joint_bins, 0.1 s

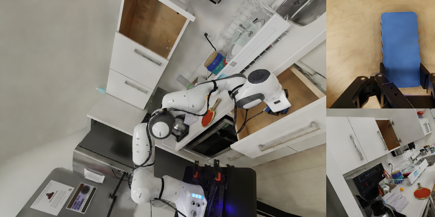R joints -40 64 -4 -82 39 135 47, 523 -395 -150, 21 35 -92, 85 -52 0, 49. Camera -12 -769 512, 50 85 -16, 31 -34 -89

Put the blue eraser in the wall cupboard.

128 127 128 126 128 128 128 27
